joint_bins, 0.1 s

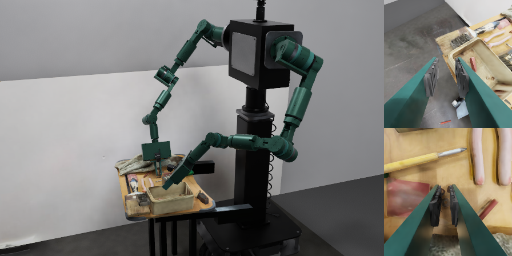R joints -56 77 32 -32 80 40 -75, 423 -152 22, 3 44 -90, 100 -9 -1, 13. L joints 62 65 -31 -82 -12 45 -42, 488 233 160, 53 -35 -77, -55 -84 0, 25. Camera 900 1677 966, -32 -88 -34, -94 34 0

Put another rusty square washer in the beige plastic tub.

130 120 116 104 118 129 158 28 128 128 128 128 128 128 128 78
